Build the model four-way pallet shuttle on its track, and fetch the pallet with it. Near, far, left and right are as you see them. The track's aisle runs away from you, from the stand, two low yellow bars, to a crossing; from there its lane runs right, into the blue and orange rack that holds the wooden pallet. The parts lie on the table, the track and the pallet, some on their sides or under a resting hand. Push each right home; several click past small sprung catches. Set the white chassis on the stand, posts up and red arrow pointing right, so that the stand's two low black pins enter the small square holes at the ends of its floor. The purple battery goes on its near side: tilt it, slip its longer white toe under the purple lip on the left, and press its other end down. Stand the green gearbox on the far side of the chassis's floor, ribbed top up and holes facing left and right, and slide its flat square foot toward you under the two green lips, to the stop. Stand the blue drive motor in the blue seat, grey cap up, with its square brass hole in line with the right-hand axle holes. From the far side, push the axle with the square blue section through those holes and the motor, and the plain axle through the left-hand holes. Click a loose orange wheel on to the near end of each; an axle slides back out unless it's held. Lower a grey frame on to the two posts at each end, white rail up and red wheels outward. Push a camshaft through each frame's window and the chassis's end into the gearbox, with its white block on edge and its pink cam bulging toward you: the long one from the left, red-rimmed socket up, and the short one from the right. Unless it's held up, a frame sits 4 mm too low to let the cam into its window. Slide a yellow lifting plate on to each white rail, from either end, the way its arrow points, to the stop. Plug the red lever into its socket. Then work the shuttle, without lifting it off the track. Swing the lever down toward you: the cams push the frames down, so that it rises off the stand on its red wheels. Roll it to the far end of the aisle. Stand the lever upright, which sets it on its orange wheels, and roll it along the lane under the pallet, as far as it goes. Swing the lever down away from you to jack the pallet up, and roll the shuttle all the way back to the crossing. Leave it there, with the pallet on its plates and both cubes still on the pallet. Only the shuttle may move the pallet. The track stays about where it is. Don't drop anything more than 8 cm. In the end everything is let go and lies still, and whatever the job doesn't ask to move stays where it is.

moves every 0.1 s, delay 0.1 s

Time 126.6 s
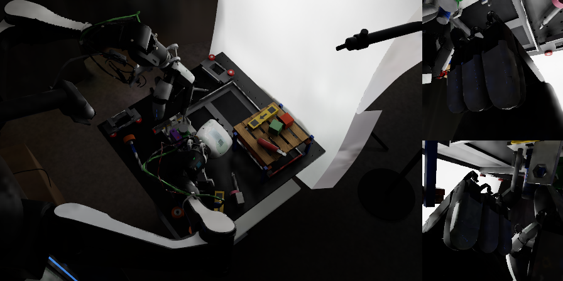C560 R492768408451544575418505443016 L475746415525550417556563554087

hold
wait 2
R500501499499501499516
R500501499499501499516
R500501500499500500512
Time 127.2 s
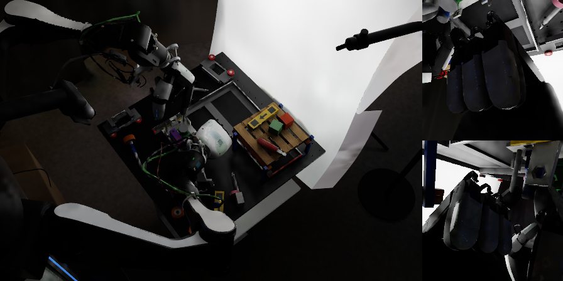C560 R491768408452545575418506443018 L475746415525550417556563554087

R500501500500500500507
R501500500500500500506
R501500500500500500505
R500500500500500500505
R499492500500500500505 L491504499506506499492
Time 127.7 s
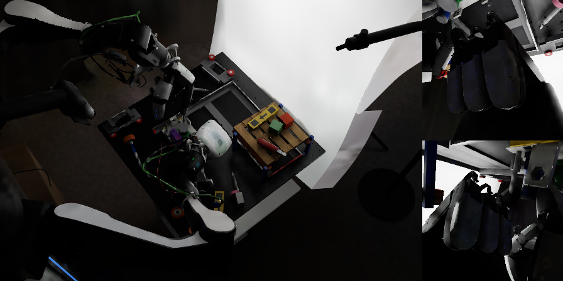C560 R491768408451545575418506443020 L475746415525550417556563554087

R498483501500499500505 L482507497511511498492
R499474501501500500505 L472511495518516496495
R500467502502500501505 L466513496522519495500
R499470501502500501505 L462515497524521495500
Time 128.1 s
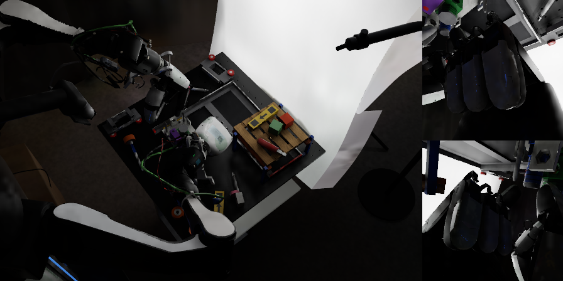C560 R492762408452546575418505443020 L467750415513567427569547555084

R499475500502500501505 L462515497524521495500
R499485500 L461515496525521495500
R498492501 L461515496525521496500
R498496501 L461515496525521496500
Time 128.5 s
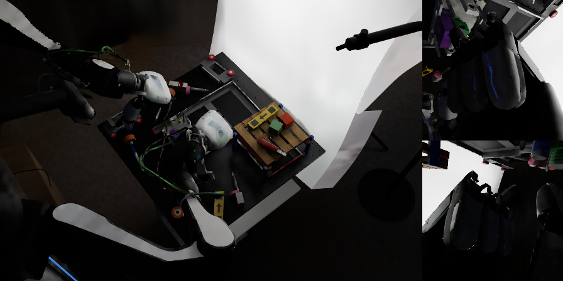C560 R492756408452545575417505444021 L453756415501588452586524546084

R497497501 L461514497525521496500
R497497501 L461513497525521497500
R497497501 L462513497524521498500
R498498501 L464513495523521497500
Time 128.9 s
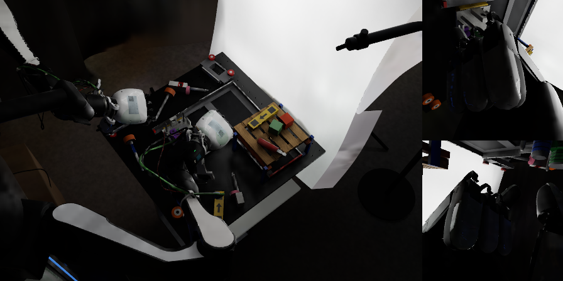C560 R492756408452545575417505444021 L440762414498599484597506525084

R498498501 L466513494523521497500
L471511494519517497500
L474511491513514498500
L485507493506507499500
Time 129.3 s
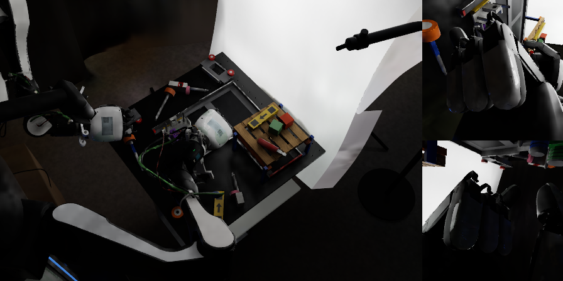C560 R491755408451544575418505443021 L429765414503599512600497501084

L495504496
hold
hold
hold
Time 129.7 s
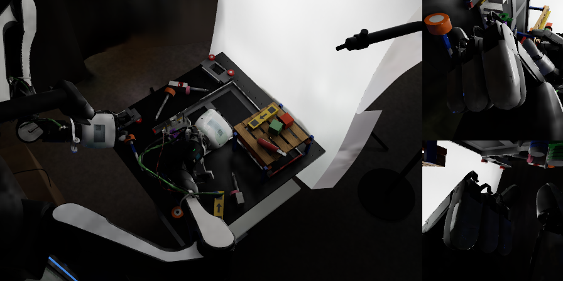C560 R491755408451544575418505443021 L427767412502599513600498500084

hold
L512501502500493499471
L523503504500486499471
L534507500498481498479
L538509496498480499493
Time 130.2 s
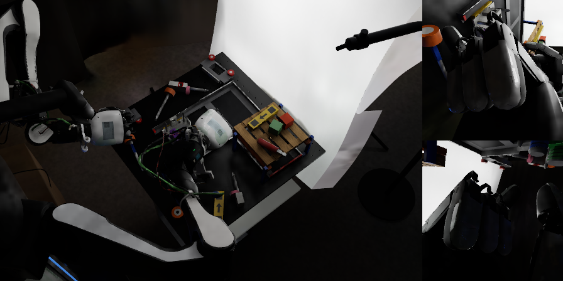C560 R491755408451544575418505443021 L434767416501599516599497516056

L530516493497486499500
L520522491497492499500
L507525493498497501500
L501524496
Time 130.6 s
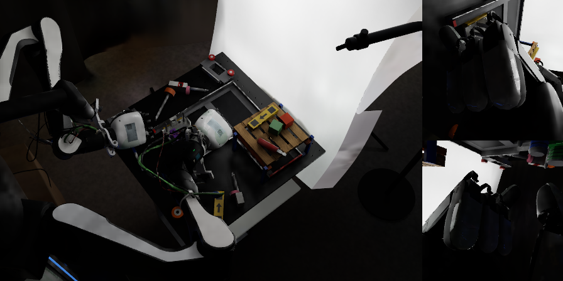C560 R491755408451544575418505443021 L442773414500599514595496530055

L498520497
L499516498
L500508498500501501460
L500503499500500501460
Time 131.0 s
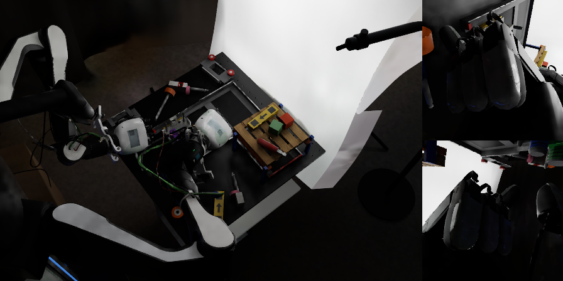C560 R491755408451544575418505443021 L442779414499599514595497530044

L500501499500500500469
L500501499500500500481
L500501499499500500482
L500501499499500500482
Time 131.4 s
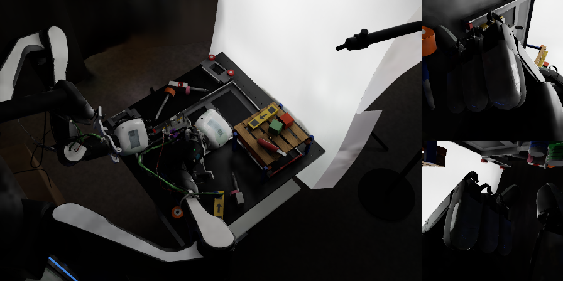C560 R491755408451544575418505443021 L442779414499599514595497530033

hold
hold
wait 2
R506497495497500501540 L501488500
R512494489494501502540 L501477500
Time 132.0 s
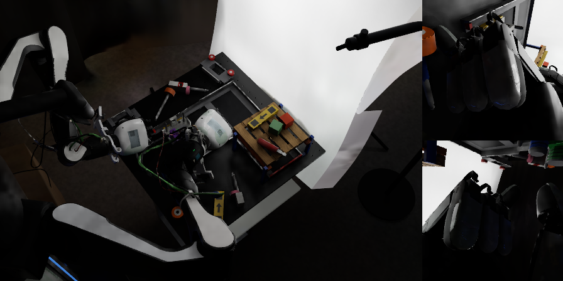C560 R491755407451546574418504443029 L442779413498599513595498530033

R520489481492502504540 L507463503500505499490
R526486476491504506540 L512453506500510498490
R530483473491505507538 L520448510500516496490
R532482473491506507529 L525446512501520495490
